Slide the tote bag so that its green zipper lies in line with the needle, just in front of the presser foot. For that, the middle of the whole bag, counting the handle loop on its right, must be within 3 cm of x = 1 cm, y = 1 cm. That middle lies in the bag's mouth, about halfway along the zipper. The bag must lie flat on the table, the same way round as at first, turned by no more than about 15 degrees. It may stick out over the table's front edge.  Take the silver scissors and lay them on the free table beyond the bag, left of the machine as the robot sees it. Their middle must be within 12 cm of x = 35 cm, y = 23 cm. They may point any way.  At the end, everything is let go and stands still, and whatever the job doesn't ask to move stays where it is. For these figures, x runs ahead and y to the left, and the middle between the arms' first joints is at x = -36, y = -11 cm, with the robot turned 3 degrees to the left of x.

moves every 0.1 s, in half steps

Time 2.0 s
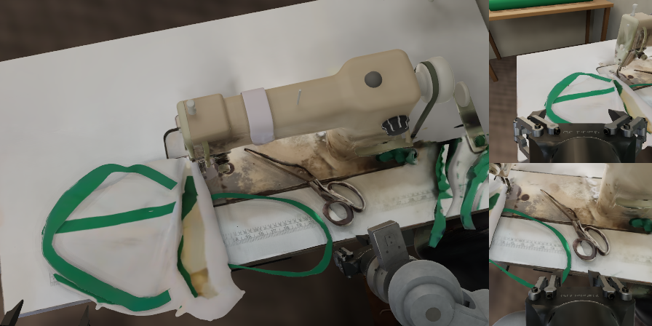C571 R545772309482588545593500536042e643716243 L426745280505558581600502492102e456697135

R494504501e501494537
R501502504
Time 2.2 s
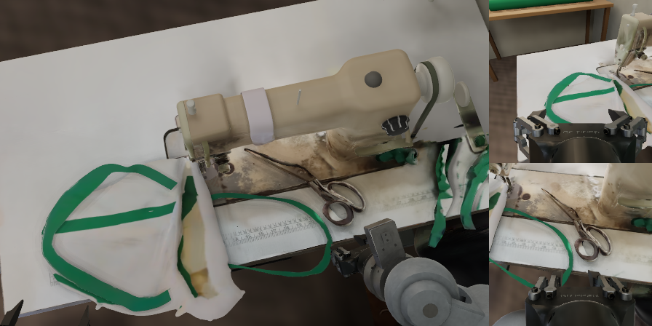C571 R544772310483588544593500536042e643715246 L426745280505558581600502492102e456697135

hold
hold
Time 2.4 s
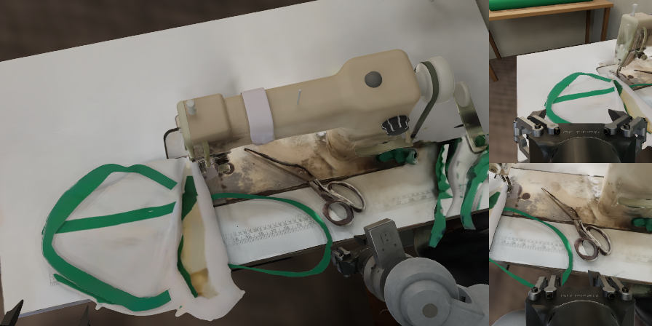C571 R545773310483588544593500536042e643716247 L426745280505558581600502492102e456697135

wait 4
R491526512496508499500
R482548522495514497500
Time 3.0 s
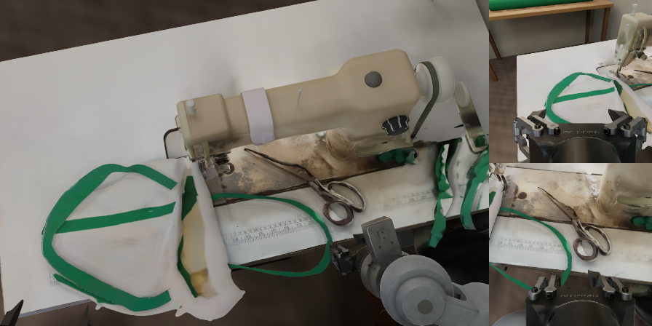C571 R544776311485589544594499533042e641718247 L426745280505558581600502492102e456697135

R475554525494516499500e456536536
R481538518496512499500e476512546
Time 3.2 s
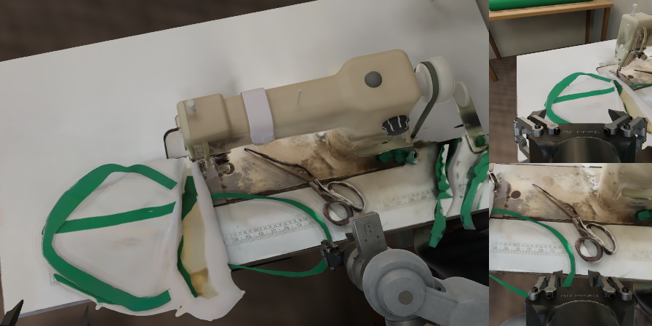C571 R542781313488590543596500528042e636721250 L426745280505558581600502492102e456697135

R492532515497506497500
R491530510
